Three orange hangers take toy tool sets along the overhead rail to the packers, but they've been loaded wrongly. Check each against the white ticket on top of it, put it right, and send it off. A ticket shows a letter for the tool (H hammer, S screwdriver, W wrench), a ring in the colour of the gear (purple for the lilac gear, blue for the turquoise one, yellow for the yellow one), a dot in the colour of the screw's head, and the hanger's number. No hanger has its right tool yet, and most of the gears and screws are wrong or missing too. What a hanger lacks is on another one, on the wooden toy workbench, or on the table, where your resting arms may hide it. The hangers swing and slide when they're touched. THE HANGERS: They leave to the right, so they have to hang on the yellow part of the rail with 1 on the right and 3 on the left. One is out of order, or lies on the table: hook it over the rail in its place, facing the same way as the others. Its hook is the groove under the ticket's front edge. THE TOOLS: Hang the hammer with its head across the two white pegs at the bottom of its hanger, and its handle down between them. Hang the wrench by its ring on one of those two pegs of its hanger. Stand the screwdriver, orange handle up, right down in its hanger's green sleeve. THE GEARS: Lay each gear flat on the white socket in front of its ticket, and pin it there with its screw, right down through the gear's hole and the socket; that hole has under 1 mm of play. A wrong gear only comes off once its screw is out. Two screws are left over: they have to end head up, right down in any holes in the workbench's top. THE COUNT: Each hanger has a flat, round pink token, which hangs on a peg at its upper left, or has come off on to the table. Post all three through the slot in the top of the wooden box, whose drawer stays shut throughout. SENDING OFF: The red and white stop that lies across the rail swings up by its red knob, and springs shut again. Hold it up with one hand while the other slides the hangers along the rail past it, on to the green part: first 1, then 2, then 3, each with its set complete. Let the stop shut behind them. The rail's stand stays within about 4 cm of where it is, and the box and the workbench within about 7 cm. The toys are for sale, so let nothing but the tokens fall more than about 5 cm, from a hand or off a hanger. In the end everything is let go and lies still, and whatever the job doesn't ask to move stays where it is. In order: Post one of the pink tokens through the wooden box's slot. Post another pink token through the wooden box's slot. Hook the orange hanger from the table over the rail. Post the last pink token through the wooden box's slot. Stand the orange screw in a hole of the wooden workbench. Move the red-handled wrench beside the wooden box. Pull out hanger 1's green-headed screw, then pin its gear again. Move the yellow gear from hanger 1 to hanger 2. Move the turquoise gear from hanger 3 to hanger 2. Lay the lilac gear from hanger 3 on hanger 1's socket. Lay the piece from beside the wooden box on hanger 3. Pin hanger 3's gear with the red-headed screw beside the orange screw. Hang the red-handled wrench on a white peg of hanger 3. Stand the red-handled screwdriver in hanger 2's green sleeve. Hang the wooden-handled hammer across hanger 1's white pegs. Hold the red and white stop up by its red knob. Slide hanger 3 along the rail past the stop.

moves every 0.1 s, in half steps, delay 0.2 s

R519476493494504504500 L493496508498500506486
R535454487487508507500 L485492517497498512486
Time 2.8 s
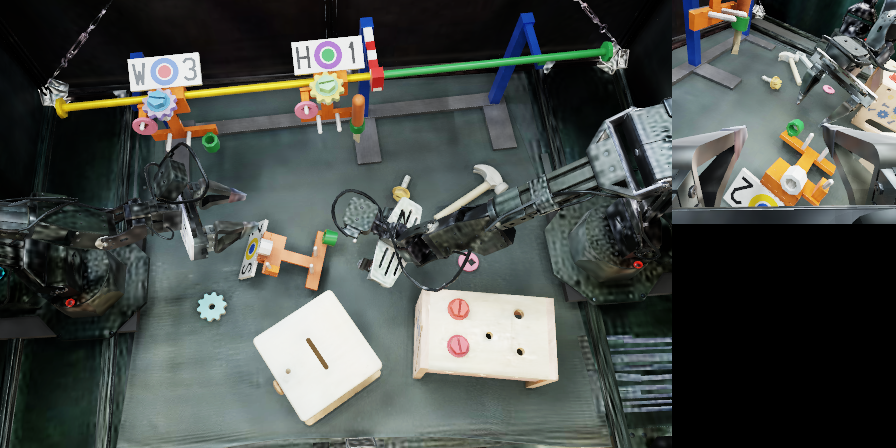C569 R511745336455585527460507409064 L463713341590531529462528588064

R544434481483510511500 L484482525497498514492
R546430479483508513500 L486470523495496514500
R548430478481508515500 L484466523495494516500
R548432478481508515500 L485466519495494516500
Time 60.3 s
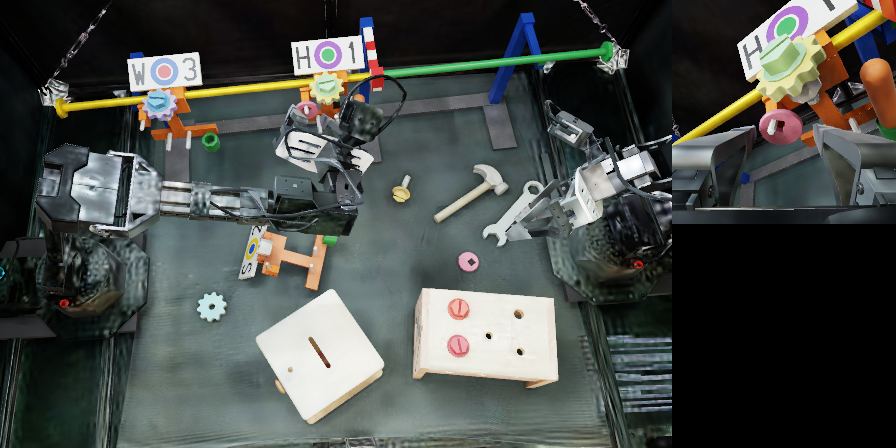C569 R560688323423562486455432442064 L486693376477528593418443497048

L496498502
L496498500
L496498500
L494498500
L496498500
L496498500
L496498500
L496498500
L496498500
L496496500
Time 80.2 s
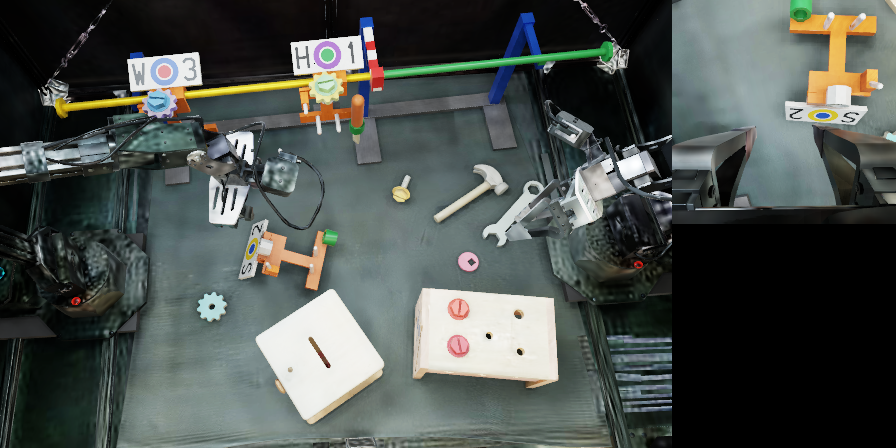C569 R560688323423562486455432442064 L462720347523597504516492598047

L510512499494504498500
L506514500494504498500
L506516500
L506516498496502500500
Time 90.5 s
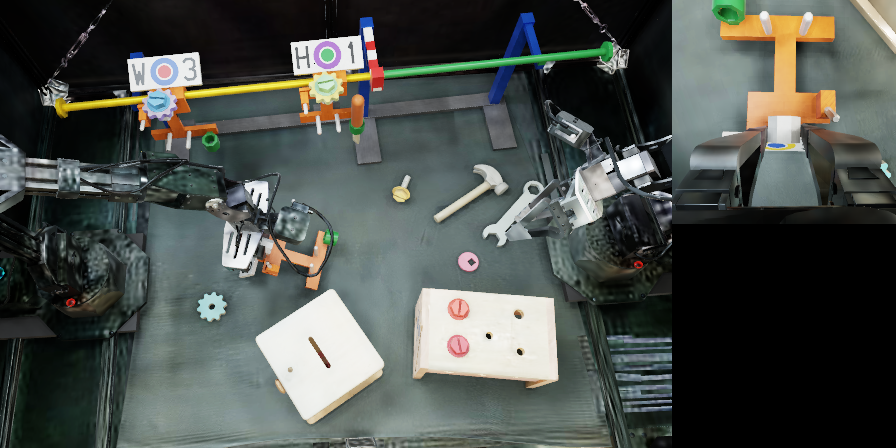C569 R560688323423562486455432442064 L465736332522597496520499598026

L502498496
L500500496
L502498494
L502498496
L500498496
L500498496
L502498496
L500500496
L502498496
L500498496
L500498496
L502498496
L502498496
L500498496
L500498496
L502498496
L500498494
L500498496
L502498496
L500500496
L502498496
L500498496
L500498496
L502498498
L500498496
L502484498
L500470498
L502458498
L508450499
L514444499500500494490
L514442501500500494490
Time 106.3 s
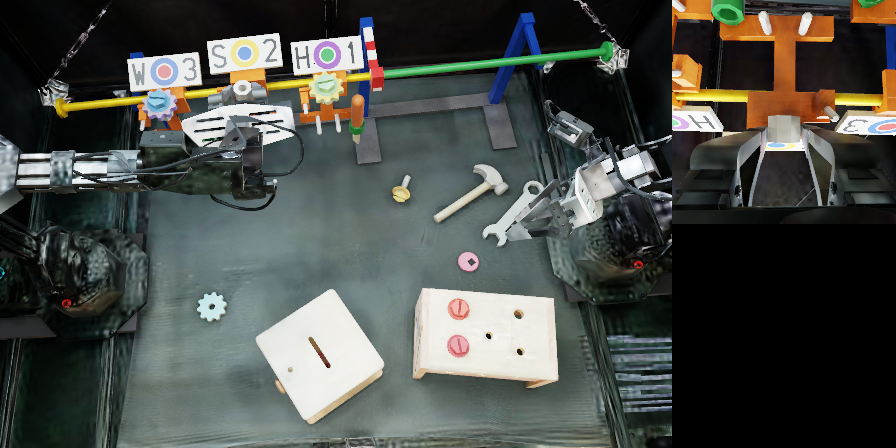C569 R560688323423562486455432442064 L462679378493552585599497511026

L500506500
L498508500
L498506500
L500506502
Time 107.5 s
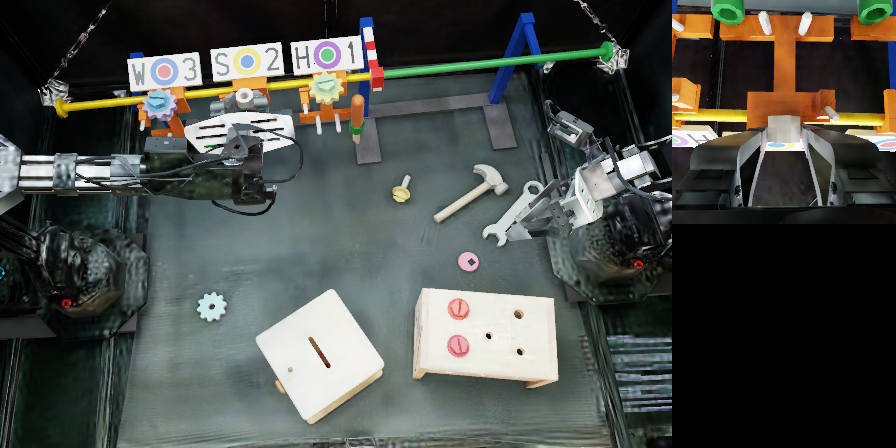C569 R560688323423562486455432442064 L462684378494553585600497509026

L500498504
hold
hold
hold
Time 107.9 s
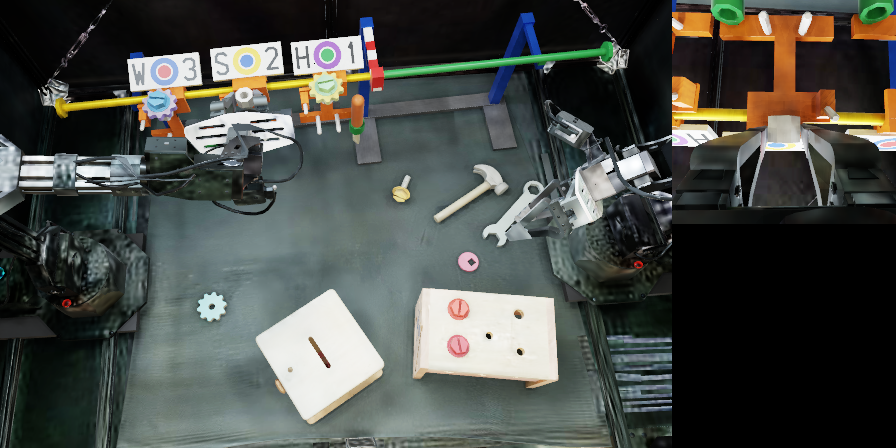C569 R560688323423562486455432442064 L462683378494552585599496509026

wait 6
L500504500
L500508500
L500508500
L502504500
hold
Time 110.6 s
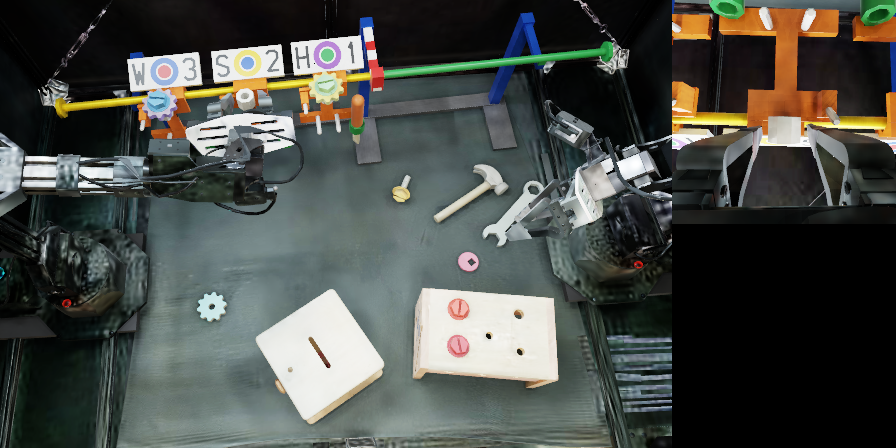C569 R560689323425564486454433441059 L461684378493551586599497510037

R465552511513490461500 L511476465
R469552514511488461500 L506480470496502496500
R471552514509488461500 L504480468494502494500
R471552518507488460500 L501486456485506483500
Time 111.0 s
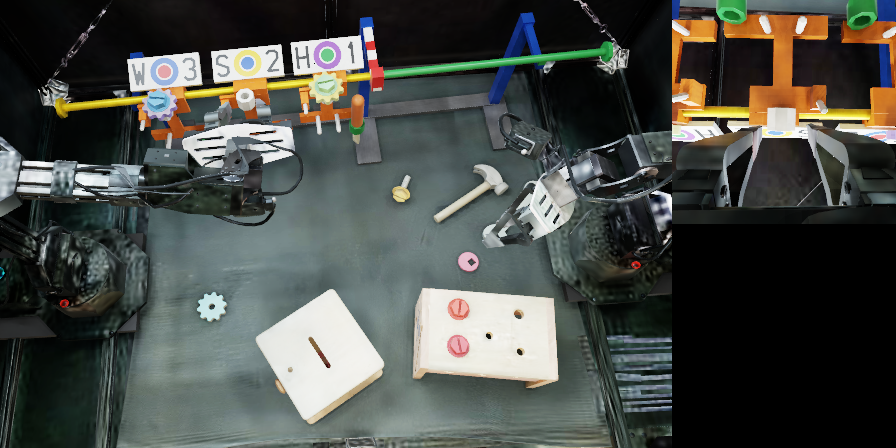C569 R554700324443582489444452433053 L462682372492552585599497510037

R473550518505486460500 L496492450476508474500
R472548522505486462500 L492500451470508468500
R474550524503484462500 L489508453468508468500
R474552524503484464500 L487516453466508469500
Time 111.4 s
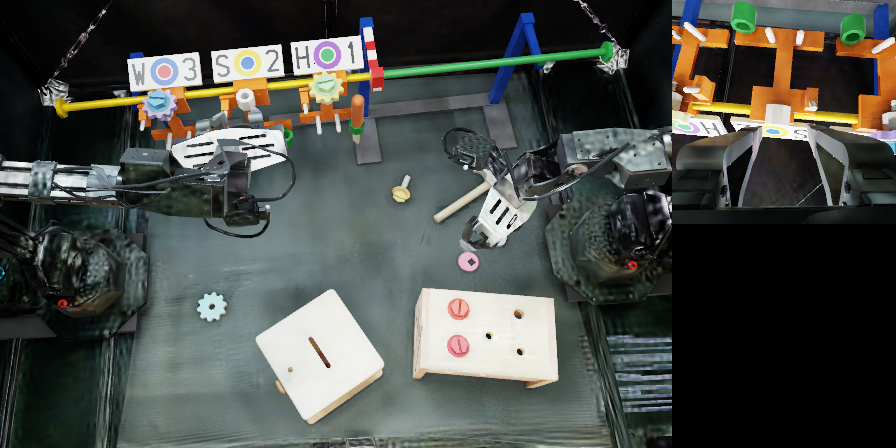C569 R549710328467594489440470425053 L460680365502562579599486509037

R472552526501482464500 L488516449466508469500
R474554528501482464500 L486518445466508469500
R476552530499482464500 L484518443466508469500
R478548530499482466500 L486522441466508469500
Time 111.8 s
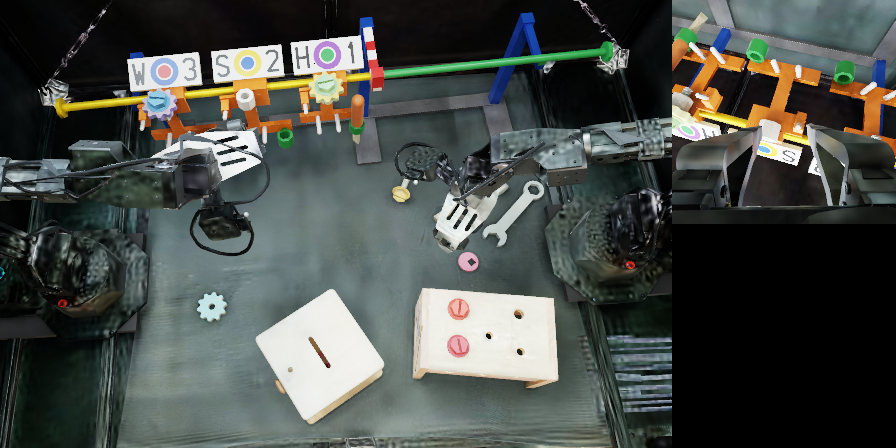C569 R544722332493599488444486418053 L457682358518574565594469510037

R480544529499482466500 L484520441466508469500
R499548514500484474500 L488520443466508471500
R520552500500488480500 L488518443466506471500
R521536494499492490500 L495516460475504480500
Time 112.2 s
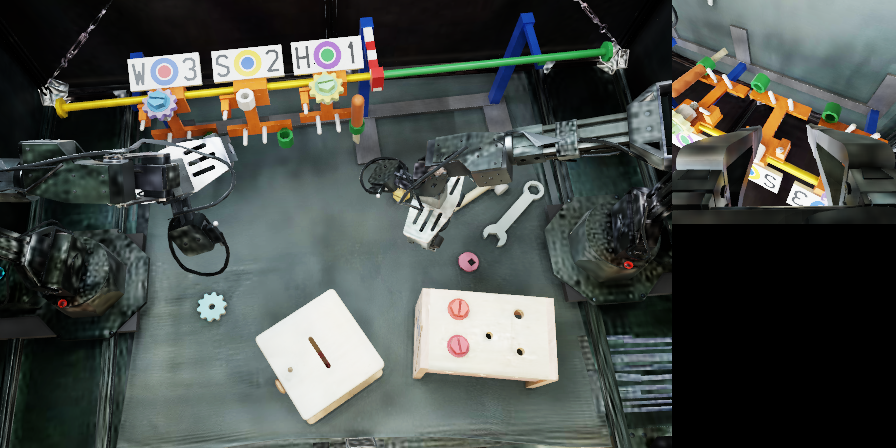C569 R542733337517598488452497412053 L454685349535580549587453514037

R517514493500496496500 L495516458475504480500
R511500493 L492518451472504478500
R508494495 L488516447466506473500
R508494495 L488518443464506471500
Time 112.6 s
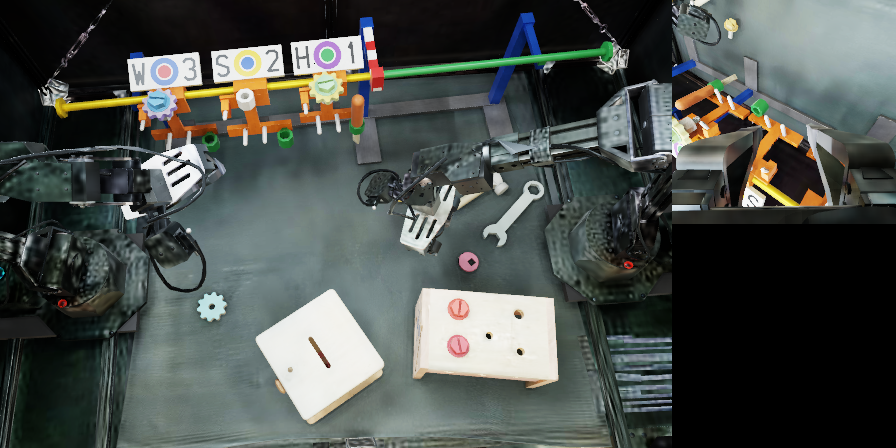C569 R543738337521597488454499411053 L451687342548581535580444521037

R508492497 L486518445464504471500
R506492496 L486518443464504471500
R508492495 L495514460475502482500
R506492494 L495512465477500486500
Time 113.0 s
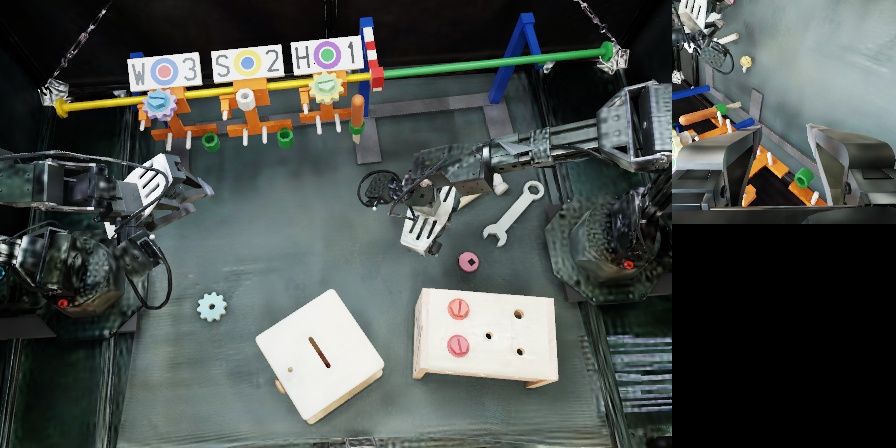C569 R543739337521597488454499411053 L448689332563575518569435530037

R506492494 L493512463477502486500
R506492494 L493512463477502484500
R508492497 L498510474483502491500
R506492496 L498508476486504493500
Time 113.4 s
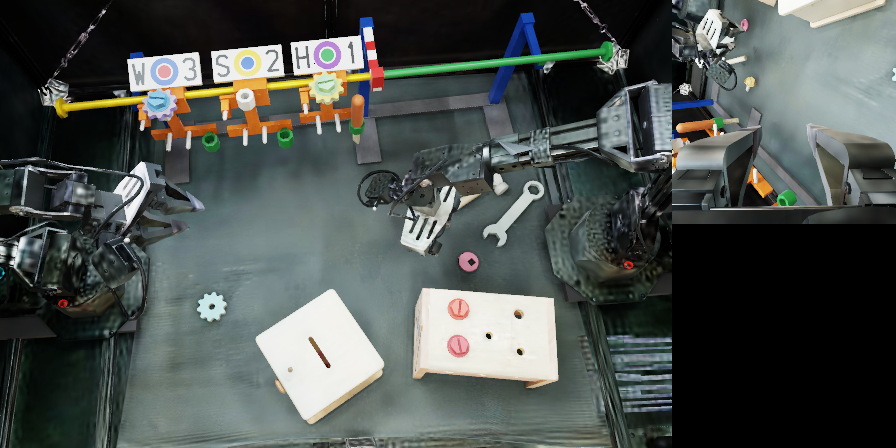C569 R543739337521597488454499411053 L445690327571569509562431538037

R504490496 L498510478486504493500
R506490496 L498508480487502491500
R504492496 L497508484488500493500
R504492496 L495510482488502493500
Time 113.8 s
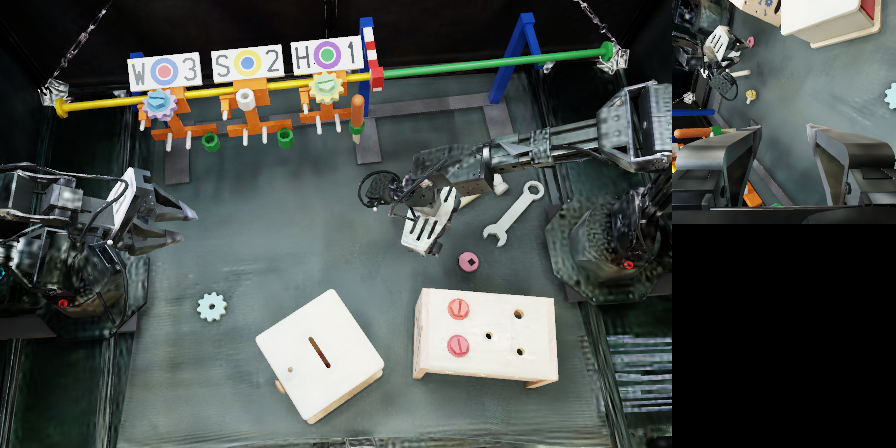C569 R544739337521597488454499411053 L444690324576565503558430543037

R504490496 L496508480488502493500
R506490496 L499506482490502495500
R504492496 L503508486494504500500
R504490496 L507508488
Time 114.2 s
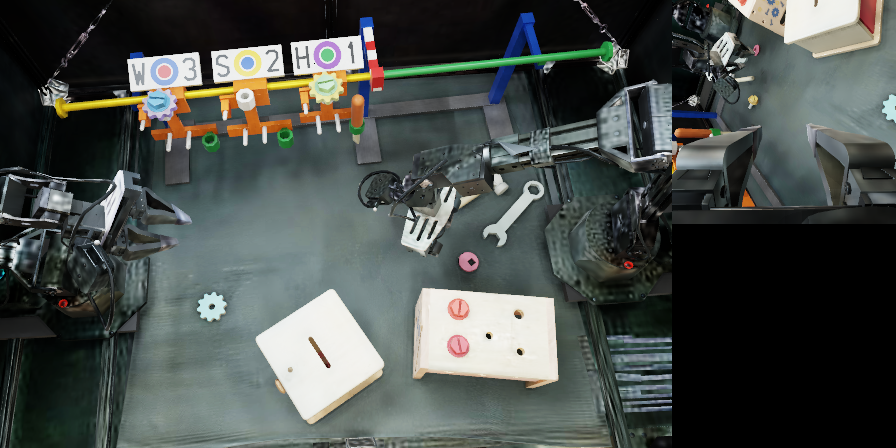C569 R544739337521597488454499411053 L442691322579561501554429546037

R504492496 L507506492
R504490496 L506506494
R506490496 L506504494
R504492496 L506506494
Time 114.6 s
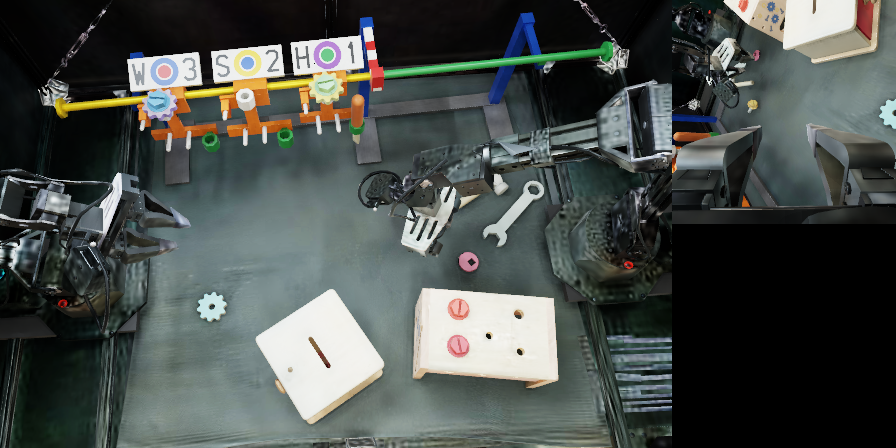C569 R544739336522597488454499411053 L442691321580560499554430546037

R504490496 L508506495
R504490498 L506504494
R504490496 L506504494
R504492496 L506508494
R502490496 L506504494
R504490496 L506506494
R504490496 L506506494
R504490496 L506506494
R504490498 L508506495
R504490496 L506506494
R504490498 L506506496
R504492496 L506504496
R504490496 L506504496
R504490496 L506504498
R504492496 L506504498
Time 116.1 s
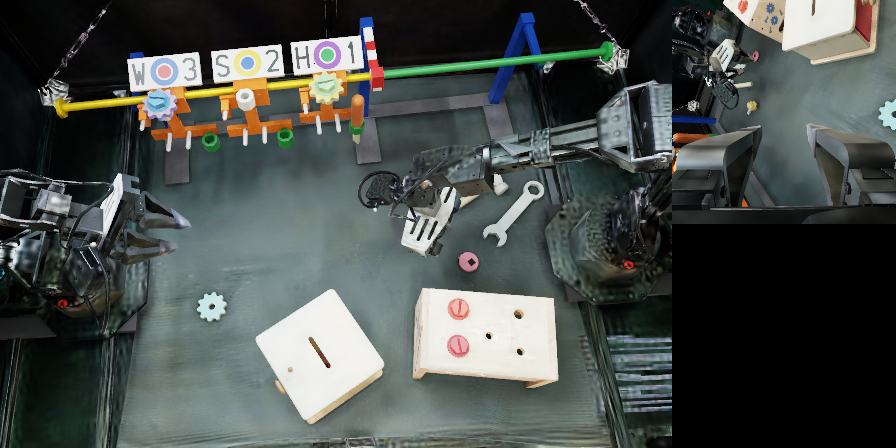C569 R544739336522597488454499411053 L442691321580560498554430546037

R504490498 L506504498
R504490496 L506504498
R504492496 L506506498
R504490498 L504504498
R502490498 L504502498
R506490496 L502502498
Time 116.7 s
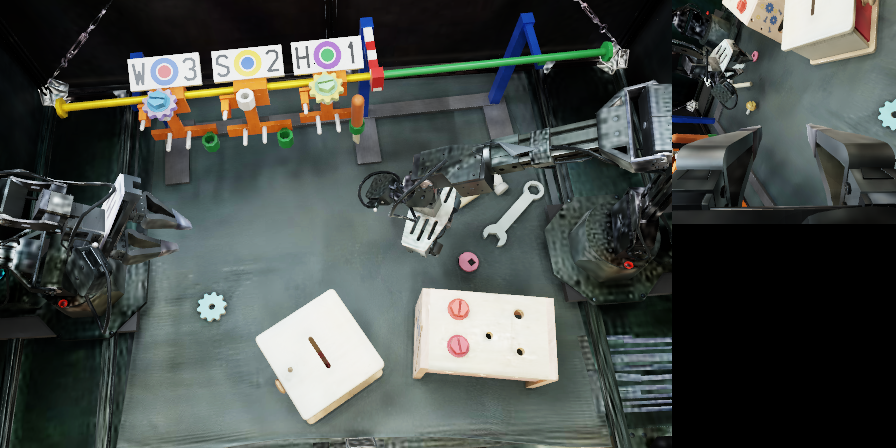C569 R544739336522597488454499411053 L443691321579561498555430546037

R523498490 L504502498
R538506481
R546508475 L502502498
R548508474498500502500
R533502482
R529502484 L504502498
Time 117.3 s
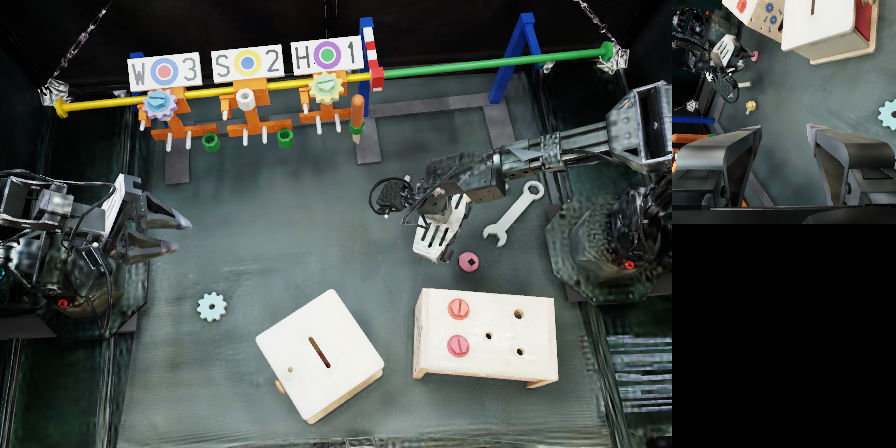C569 R551742333522597488455499411053 L443691321579561498555430546037

R531504484
R531504484
R521500488
R517504491
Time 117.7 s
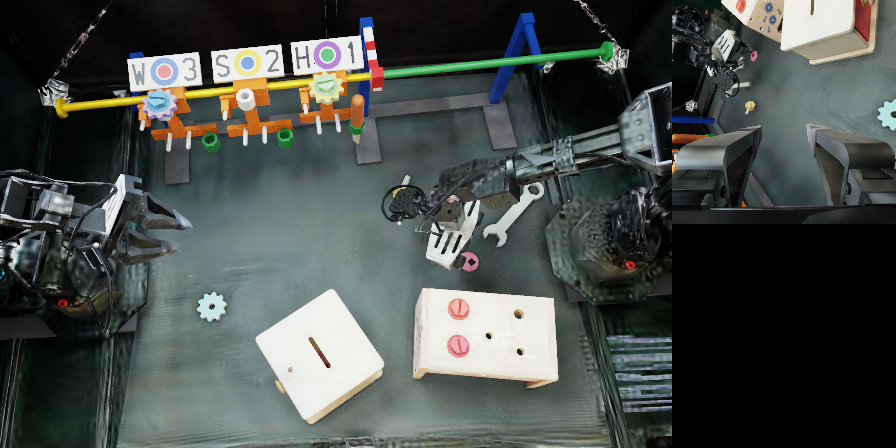C569 R555744331522597488455499411053 L443691321579561498555430546037

R515508493
R513508493
R513510491
R513510493
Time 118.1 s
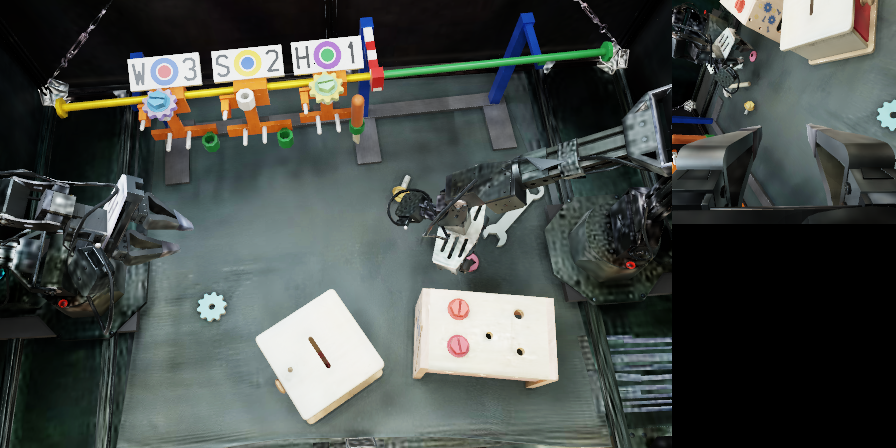C569 R557745331521597488455499411053 L443692321579562498555431547037

R515510491
R510506495
R508502495
R510500497
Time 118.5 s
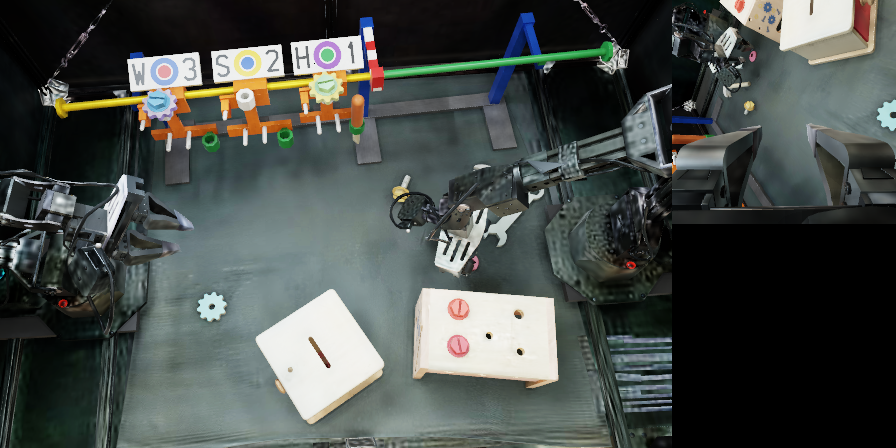C569 R558747330521597488455498411053 L443692321579562498555431547037

R508498497
R508498497
R506496496
R506496496
R506496496
R508498497
R508498497
R504496496
R504496498
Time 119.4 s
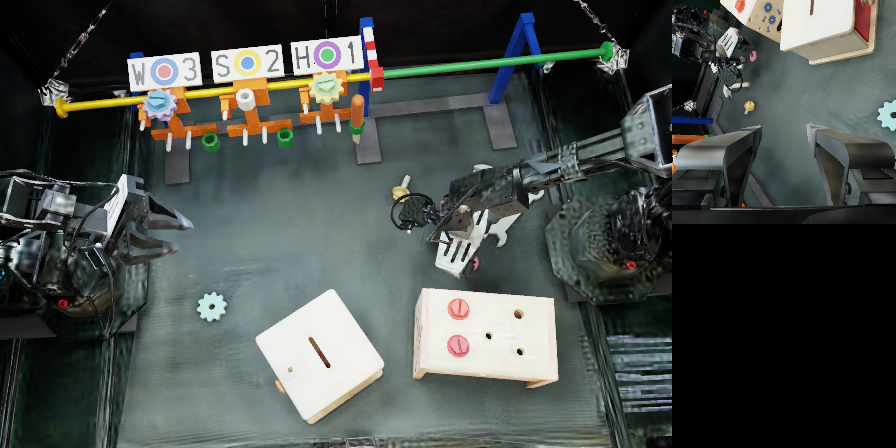C569 R558748330521597488455499411053 L443692321579561498555431547037

R502496498
R504496498
R504496498
R502496498
R504496498
R504496498
R502496498
R504496498
R504496498
R502496498
R502496498
R502496498
R504496498
R502502498
R504508496
R504510498
R504512498
R504514498
R504512498
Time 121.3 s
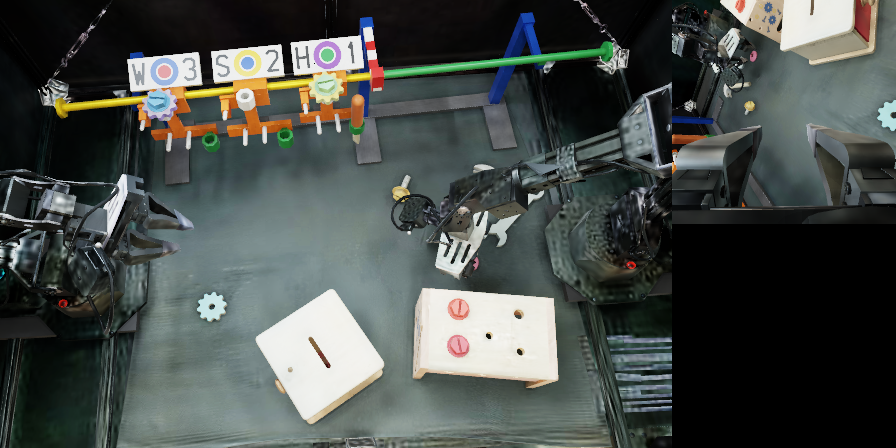C569 R558749330521597488454499411053 L443692321579561498555431547037

R506514498
R506514498
R500500500
hold
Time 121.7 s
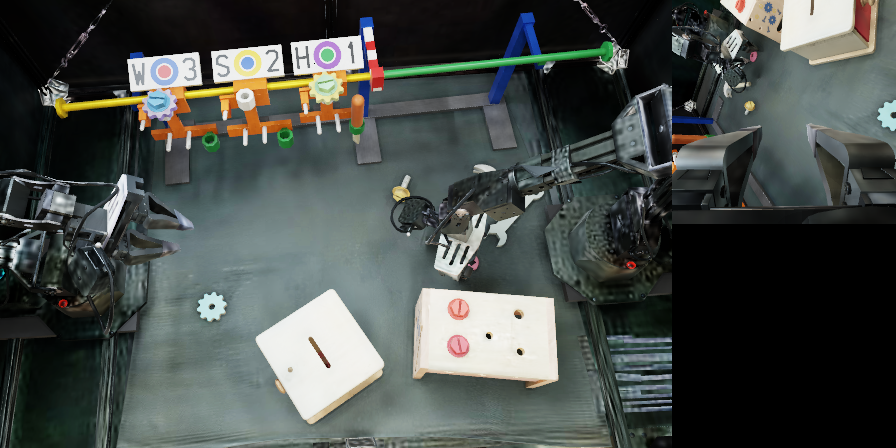C569 R558751330521597488454499411053 L443692321579561498555431547037

hold
R502498500
R500496502
R500494502
R498494502
R498496502
R496494502
R496496502500500502460
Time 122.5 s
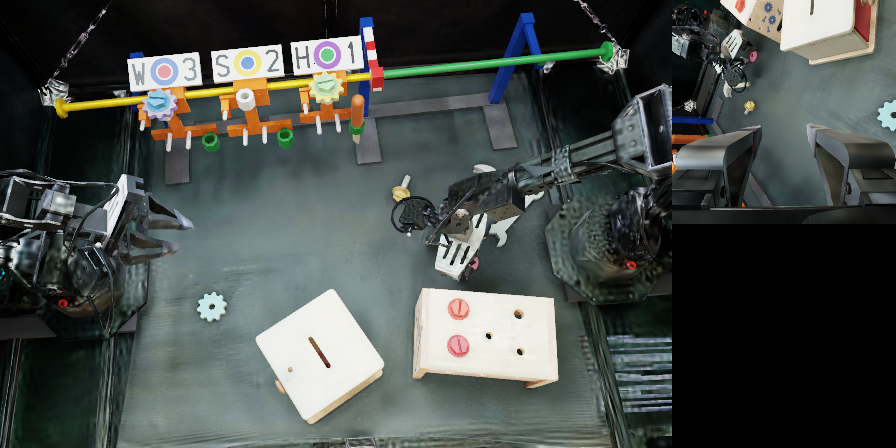C569 R559751330522597488454499411053 L443692321579561498555431547037

R496496502500500502460
R496494502500500502461
R496494502500500502466
R496494502500500502466
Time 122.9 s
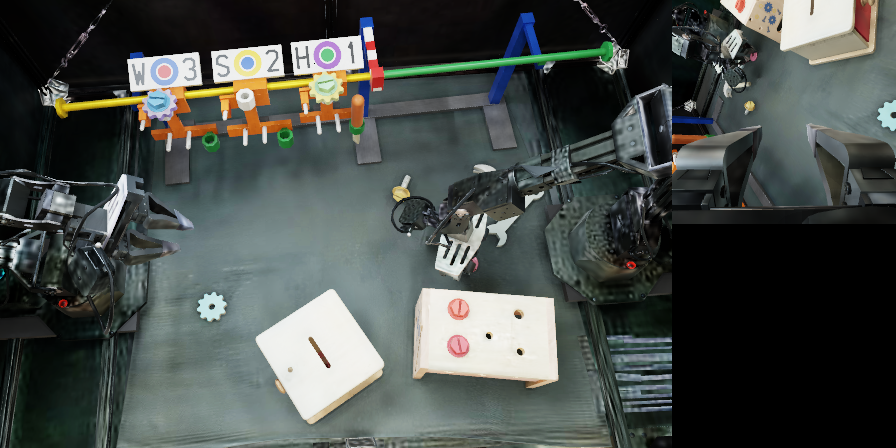C569 R559751330522597488454499411035 L443692321579561498555431547037

R496494502500500502466
R496496502
R494494502
R496494502
R496496502
R494494502
R496494502
R496494502
R496494502
R496496502
R498496502
R496496502
R496496500
R496496500
R494494502
R496496502
R496496502
R494496502
R496496500
R494494500
R496496500
R496496502
R496496502
R496496500
R494496500
R496496500
R496476502
R494456502
R490438499502500506490
R488430501503498508490
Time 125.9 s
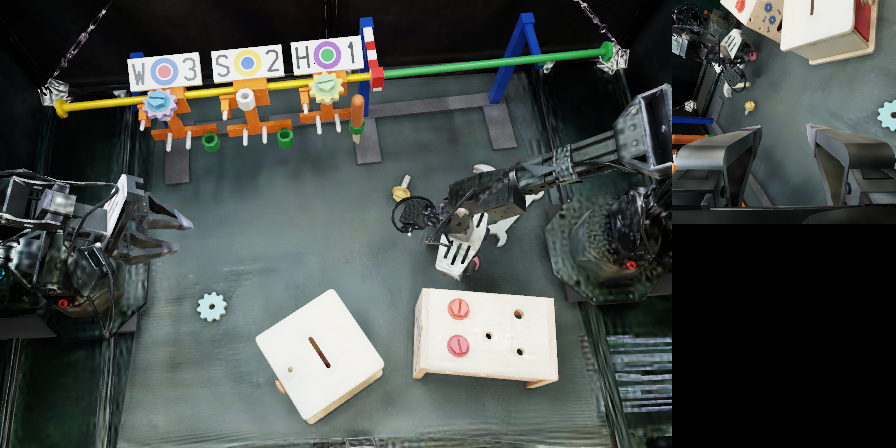C569 R559748330522597487455499411034 L443692321579561498555431546037

R468438498508494521490
R452446492512488533490
R441456486513482543490
R435460483513482545490
